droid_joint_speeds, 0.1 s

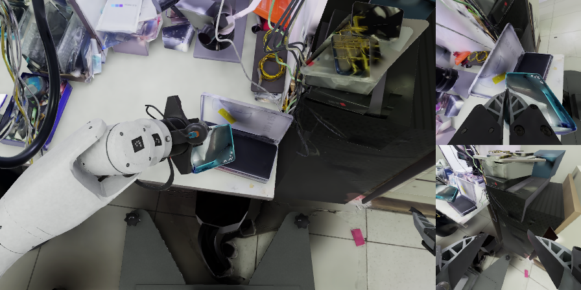R joints -124 -79 153 -120 -1 27 81, 253 -405 140, 75 31 -58, 37 -93 -2, 82. L joints 68 -44 -46 -120 4 42 -39, 412 25 119, 46 -52 -72, -88 -18 -43, 2. Camera 113 0 800, 36 0 -93, 1 -100 0

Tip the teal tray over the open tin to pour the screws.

[0.00, 0.00, 0.00, 0.00, 0.00, 0.00, 0.00, 0.00, -0.57, 0.00, 0.54, 0.00, 0.56, -0.34, -0.39, 1.00]
